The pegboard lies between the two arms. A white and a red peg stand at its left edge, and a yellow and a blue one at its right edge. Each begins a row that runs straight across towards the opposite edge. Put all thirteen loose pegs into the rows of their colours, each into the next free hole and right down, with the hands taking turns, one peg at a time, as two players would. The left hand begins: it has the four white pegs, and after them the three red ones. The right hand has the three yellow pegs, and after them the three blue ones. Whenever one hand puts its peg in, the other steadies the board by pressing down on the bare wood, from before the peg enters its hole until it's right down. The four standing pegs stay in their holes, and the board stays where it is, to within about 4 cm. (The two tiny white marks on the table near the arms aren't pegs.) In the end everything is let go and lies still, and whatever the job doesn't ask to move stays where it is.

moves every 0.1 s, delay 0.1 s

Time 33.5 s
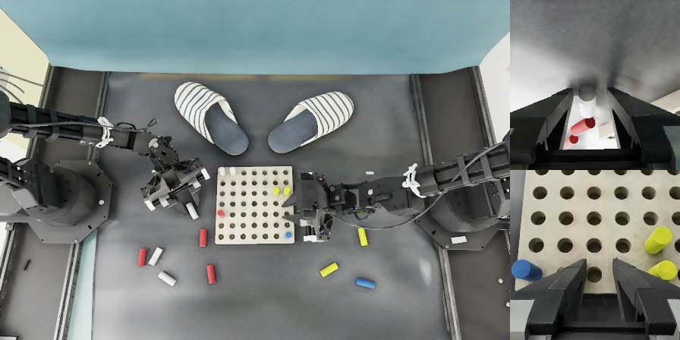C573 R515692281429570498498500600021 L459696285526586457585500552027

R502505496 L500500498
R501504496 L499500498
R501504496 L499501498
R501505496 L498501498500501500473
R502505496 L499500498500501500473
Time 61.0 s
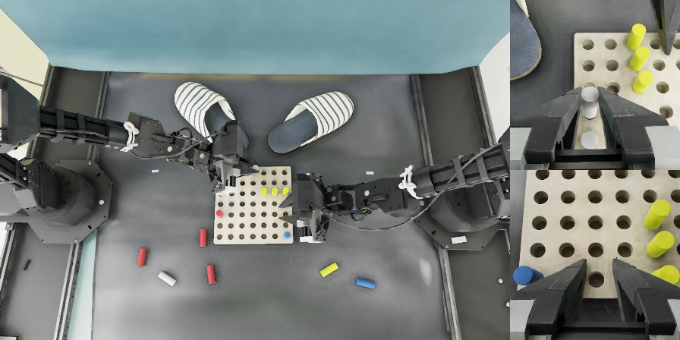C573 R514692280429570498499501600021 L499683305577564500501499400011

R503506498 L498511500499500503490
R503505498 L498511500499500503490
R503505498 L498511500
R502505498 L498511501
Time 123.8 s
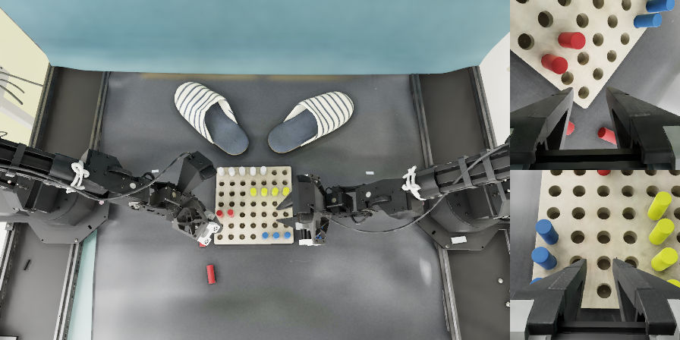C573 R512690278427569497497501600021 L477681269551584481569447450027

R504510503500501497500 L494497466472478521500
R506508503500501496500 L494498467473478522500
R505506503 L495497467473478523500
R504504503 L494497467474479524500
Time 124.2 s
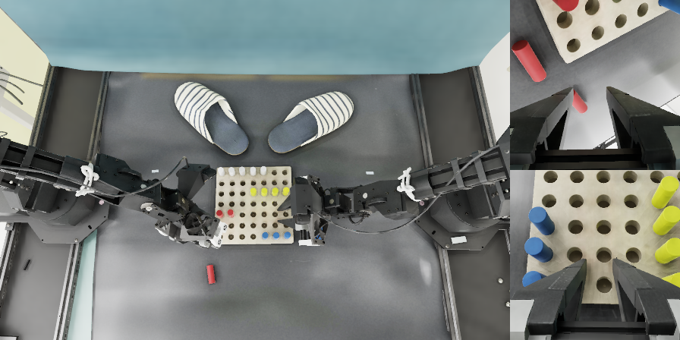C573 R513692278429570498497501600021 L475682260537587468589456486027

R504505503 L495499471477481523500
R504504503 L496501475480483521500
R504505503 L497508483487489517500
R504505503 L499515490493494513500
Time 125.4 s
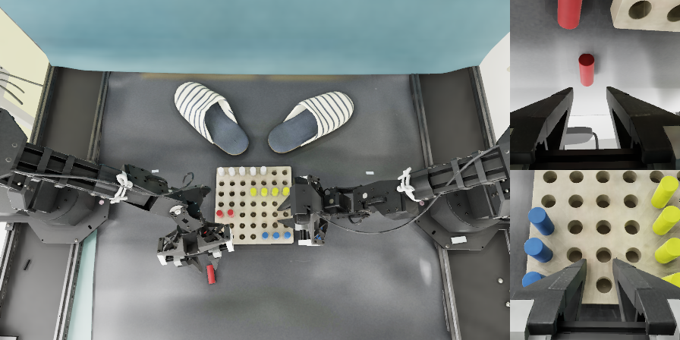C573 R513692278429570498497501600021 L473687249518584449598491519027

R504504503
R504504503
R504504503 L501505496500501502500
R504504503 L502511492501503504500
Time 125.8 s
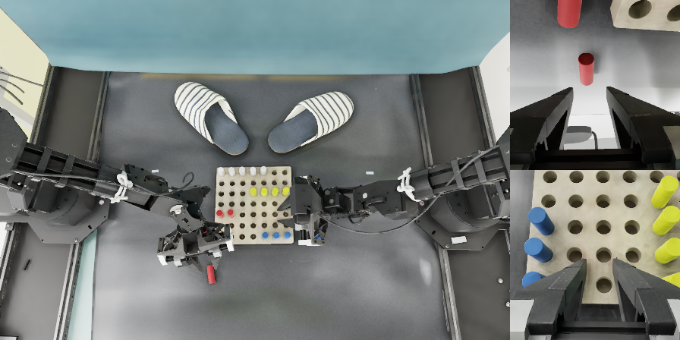C573 R513692278429570498497501600021 L473687249518584449598492520027

R504505502 L501517494501502505500
R504505503 L499519495501502505500
R504505503 L498521496501502505500
R504505502 L498522496502502505500
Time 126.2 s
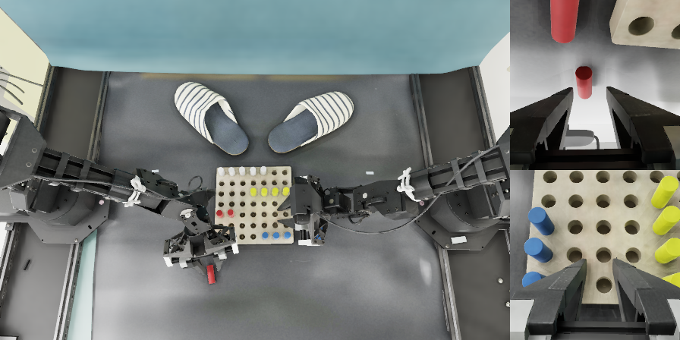C573 R513692278429570498497501600021 L474692248513585450598497519027

R504505502 L498515496501502504500
R504505503 L497507496
R504504503 L498502497
R504504503 L498501497
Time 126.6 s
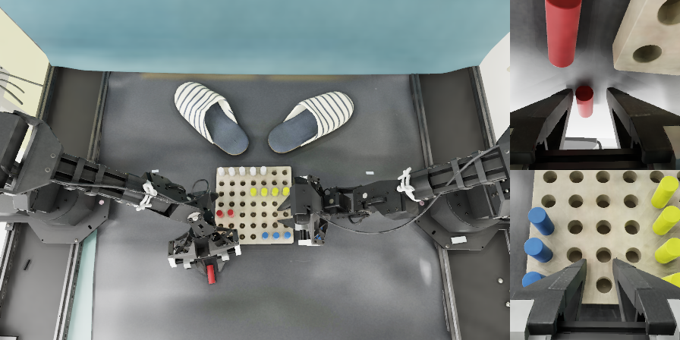C573 R513692278429570498497501600021 L474696248509586450598500519027

R504504503 L498502498
R504504502 L498502498
R504505503 L498501497500501500473
R504505502 L498502498500500500473
R504504503 L498501498500500500486
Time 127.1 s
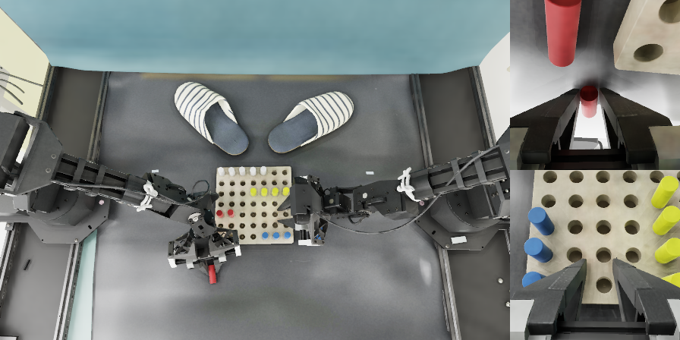C573 R513692278429570498497501600021 L474696247509586450598501518013

R504505503 L498501500501500500490
R504505503 L498501501500500500490
R504504502 L498501501500500500490
R504504503 L500489503501503494490
R504504503 L501476505503505487490
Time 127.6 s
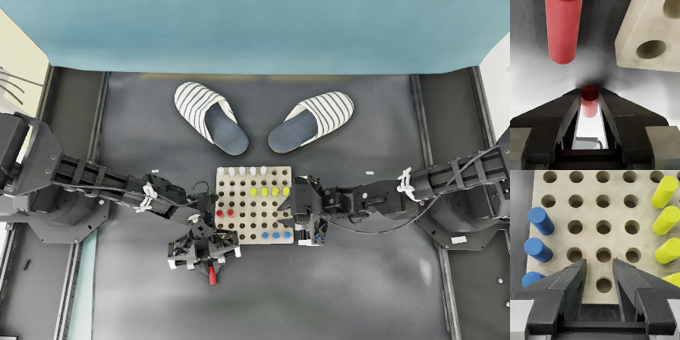C573 R513692278429570498497501600021 L473696247509586450598500518011

R504505503 L506463509506510477490
R504505503 L509456512509515470490
R504504502 L511455514512517467490
R504504502 L512455516514517466490
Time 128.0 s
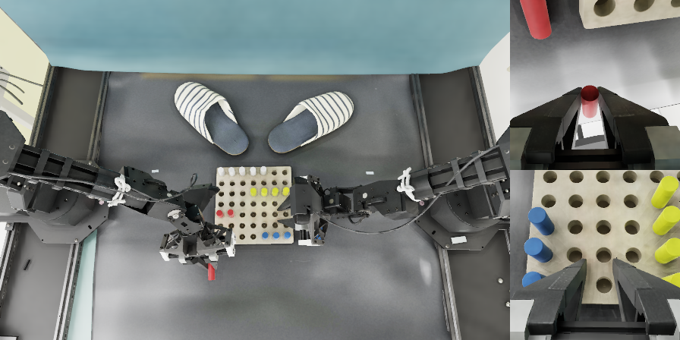C573 R513692278429570498497501600021 L476683251528585456595468499011

R504504503 L512467518517518468490
R504505503 L513480520521519471490
R504504503 L513490520524519473490
R504505503 L514493520525520475490
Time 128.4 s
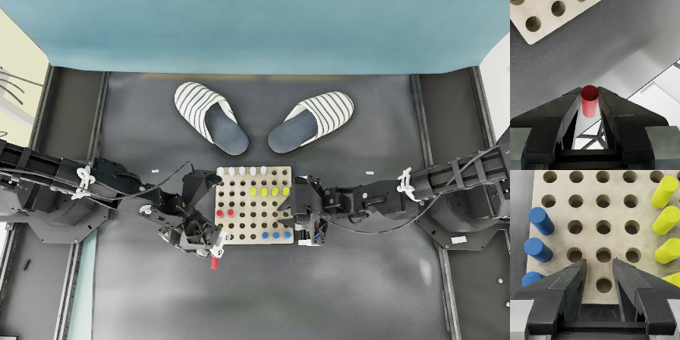C573 R513692278429570498497501600021 L480676257549581467575442467011

R504505503 L514494521526520476490
R504505503 L514495521527519477490
R504505503 L514495522528519478490
R504505503 L514494522530519479490
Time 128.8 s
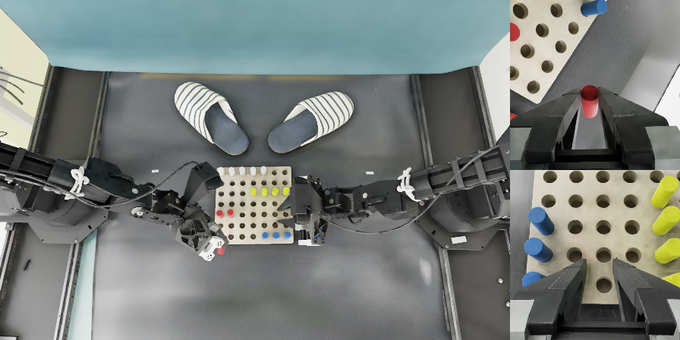C573 R513692278429570498497501600021 L483675263560576477549442436011

R504505502 L514494522531518481490
R504505503 L515495523531518481490
R504505502 L515496523532517483490
R504505503 L514498524533516484490
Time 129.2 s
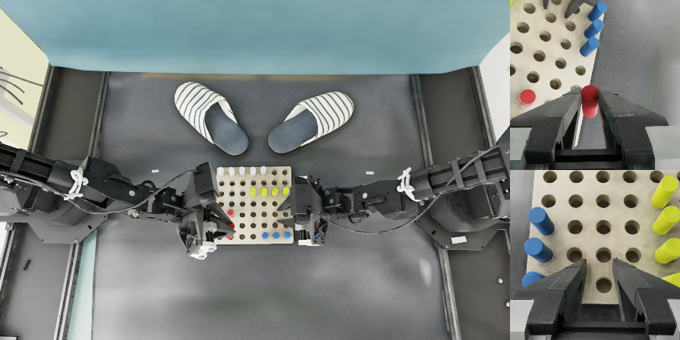C573 R513692278429570498497501600021 L487674269573568488518464409011

R504505503 L513506524528512489490
R504504503 L512513523524509493490
R504504503 L509520518515505499490
R504504502 L507523513507501503490
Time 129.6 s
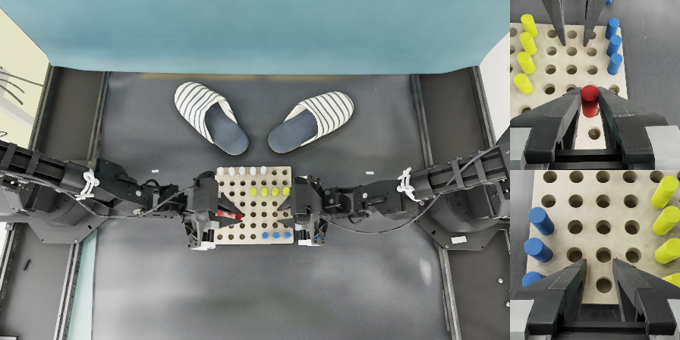C573 R513692278429570498497501600021 L490677275579562496500494400011

R504505503 L505515509503499502490
R504504503 L506504506
R504504503 L507496505
R504505503 L506495504
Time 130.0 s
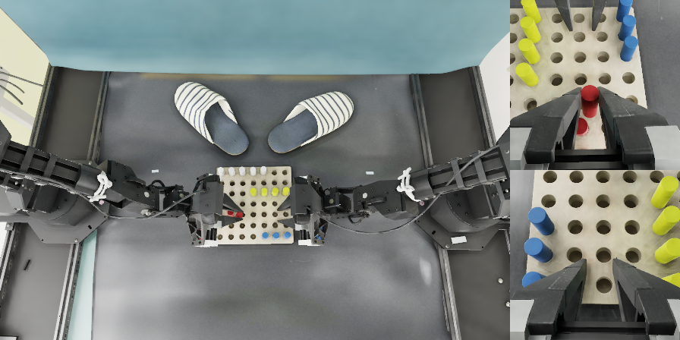C573 R513692278429570498497501600021 L490683277576565498499498400011

R504505502 L506496504
R504505503 L506496504
R504504503 L505496504
R504504502 L503498503
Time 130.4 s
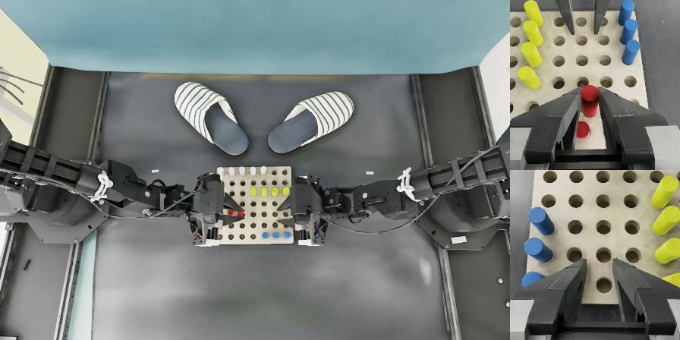C573 R513692278429570498497501600021 L491682277577564499499498400011

R504504503 L502498501
R504505503
R504504503
R504505503
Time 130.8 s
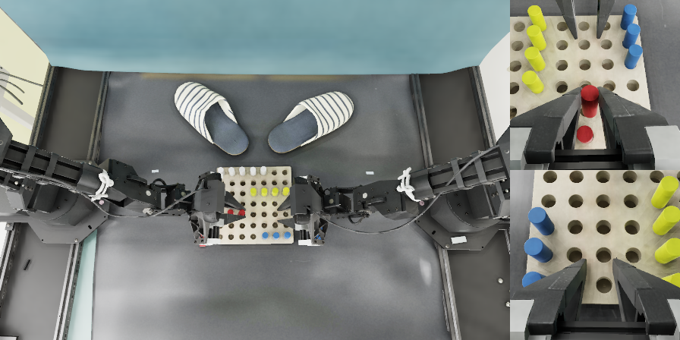C573 R513692278429570498497501600021 L492682278577563499500499400011

R504504502
R504504503 L501503502
R504505503 L502506504500499501490
R504504502 L502506504
R504504502 L501506502500499502490
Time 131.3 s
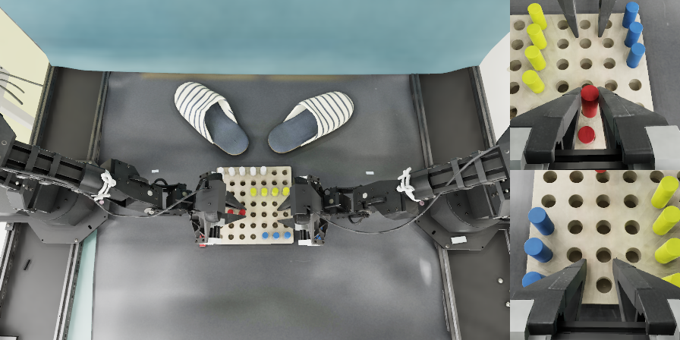C573 R513692278429570498497501600021 L492683278577564499500499400011

R504504503 L501505501
R504504503 L500505501
R504504502 L499505501500500502490
R504504503 L500505501
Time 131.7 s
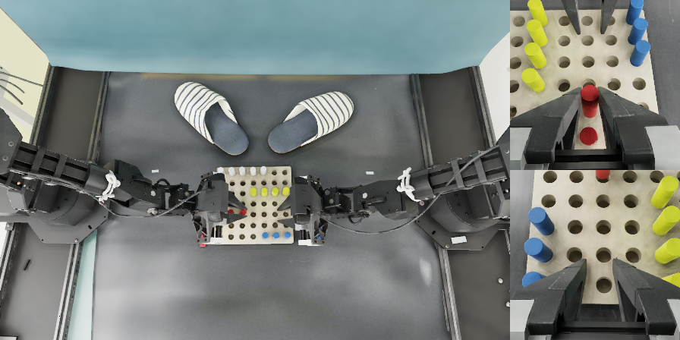C573 R513692278429570498497501600021 L492685278576565500500500400011

R504505503 L501505500
R504504502 L500507500500500502490
R504505502 L500506501
R504505502 L498507500499499503490
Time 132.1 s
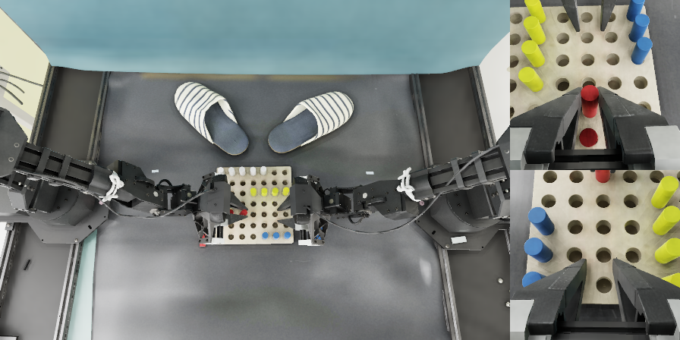C573 R513692278429570498497501600021 L493686278575566500500500400011

R504505503 L498507500
R504504503 L497507500
R504505503 L496508500500500502490
R504504502 L496508500
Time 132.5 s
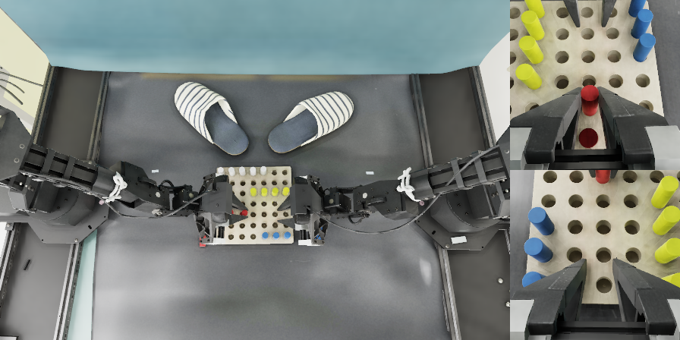C573 R513692278429570498497501600021 L493688279574567500500500400011

R504505503 L496506500
R504505503 L497505500
R504505502 L496505501
R504505503 L496505500
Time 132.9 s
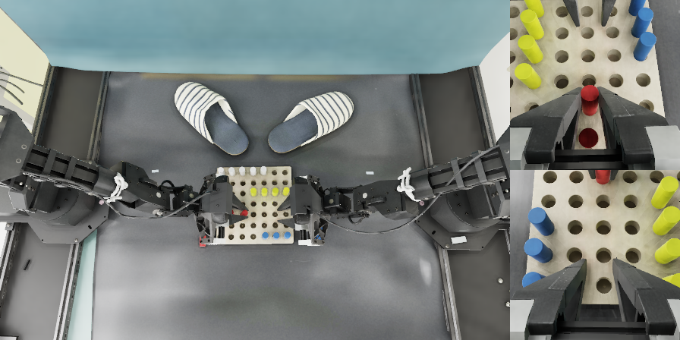C573 R513692278429570498497501600021 L493688279574567500500500400011

R504505503 L496505500
R504505502 L496504500
R504505503 L496505500
R504504502 L496505500
R504505502 L498502500500500501514
R504505503 L500499500500500500512
R504505503 L500489500499500497508
R504505503 L500479500499500495500
R504484500501498502500 L495473506499500493500
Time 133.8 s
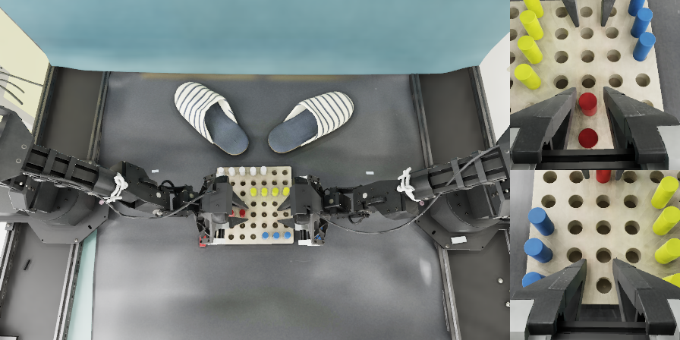C573 R513692278429570498497501600021 L493687278575566500500500400022

R503464499501496505500 L489472512499500494500
R511463494507487496500 L481483521500499496500
R520474491514479485500 L476492526
R523486488519474478500 L473500527501499501500
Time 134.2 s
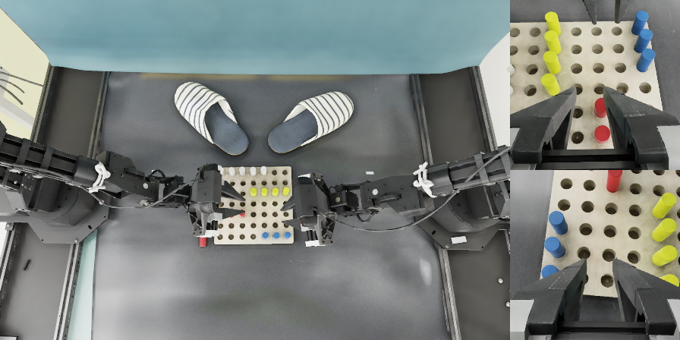C573 R516684277433574494487496599021 L490679283579561499500499400022

R523491487520473476500 L474501527
R522493485520472475507 L480512519501500505500
R521493487521473475507 L485525511500501508500
R519494488522474475500 L490530503500501509500
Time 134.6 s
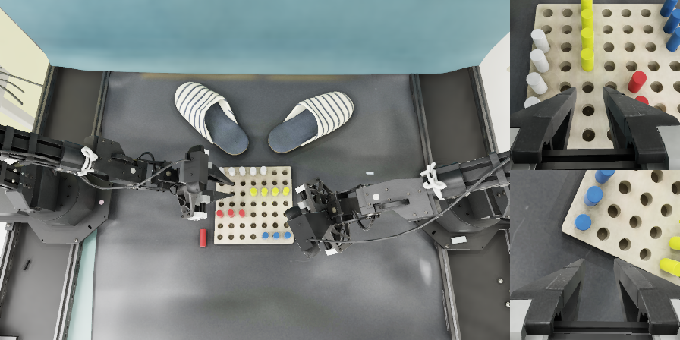C573 R525683272461592496452483586025 L484681291578563501501500400022

R519498489523474474500 L491532500499501509500
R519498489524475474500 L494523500499500507500
R519498490525477474500 L496516500499499505500
R516500492523480476500 L494513501500499505500
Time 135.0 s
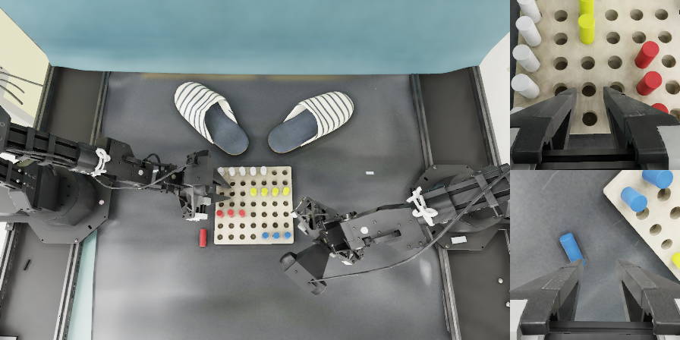C573 R533682269490598516422483560028 L482689291572569499500499400022

R513502493521483477500 L491513500500499506500
R508509497516489482500 L492509500500500505500
R504516498511493487500 L493508500500500504500
R501512499505497493500 L494507499499500503500
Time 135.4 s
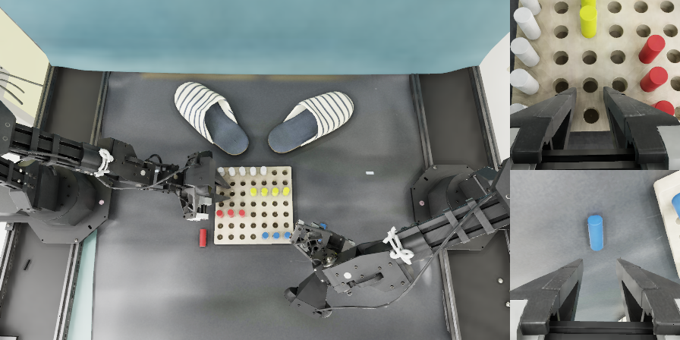C573 R537685267510592538409493541028 L482691292570571500500500400022

R500504499502498497500 L493507500499499503500
L494506500499499503500
L494507499500499503500
R499498499 L493508500500499504500
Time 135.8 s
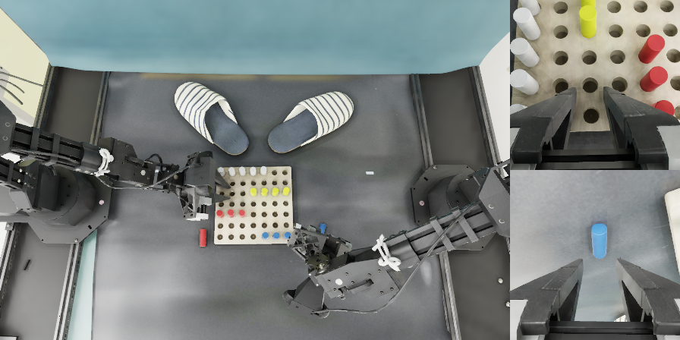C573 R538687267513590541409495540028 L482691292570571500500500400022

L493508499499499504500
L493507499499500503500
L493507499499500503500
L493507499499500503500
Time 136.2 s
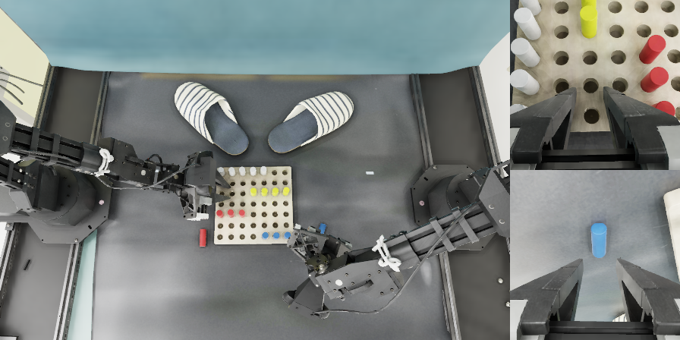C573 R537687267513590541408495539028 L482691292570571500500500400022

L493507499499499503500
L493507499500499503500
L493507499500499503500
L493508499499500503500
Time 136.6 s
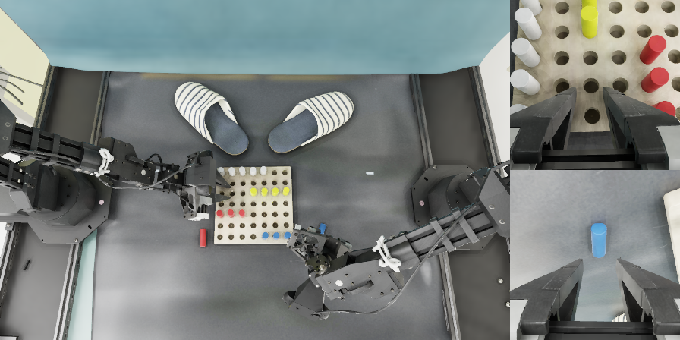C573 R537687267513590541408495539028 L482691292570571500501500400022

L493508499499500503500
L493507499500500503500
L493508499500500504500
L492508499500500504500
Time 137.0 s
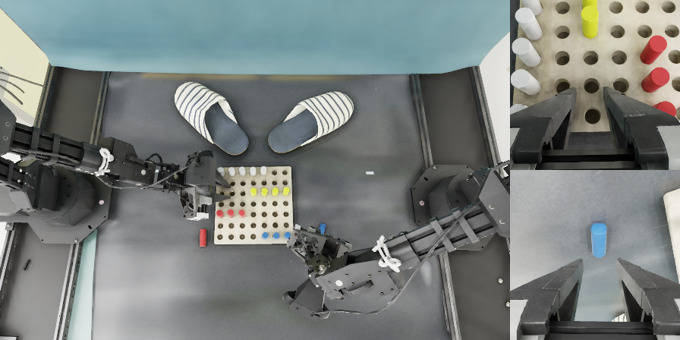C573 R537687267513590541408495539028 L482691292570571500501499400022

R500512502502500497500 L492508499500500504500
R500524503503498494500 L490510499500500505500
R500528504503499493500 L490510499500500505500
R500524503503500494500 L491509499500499504500
